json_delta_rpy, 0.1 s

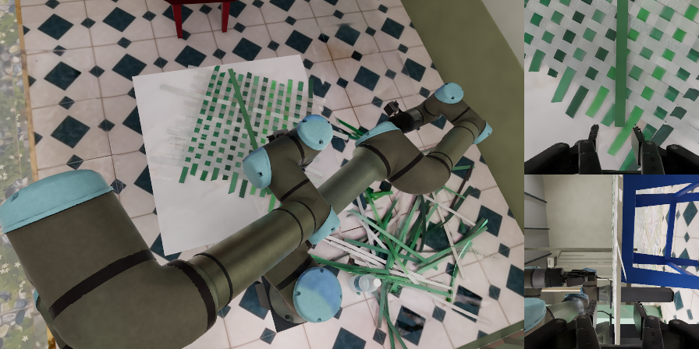R 409 -643 5, -16 99 0, 0 0 -100, 44. L 314 -247 86, 0 11 -99, 0 -99 -11, 39. Camera 74 -2 989, 28 -23 -93, -29 -95 15

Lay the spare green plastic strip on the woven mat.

{"left": {"position": {"x": 0.0, "y": -0.2, "z": 8.3}}}
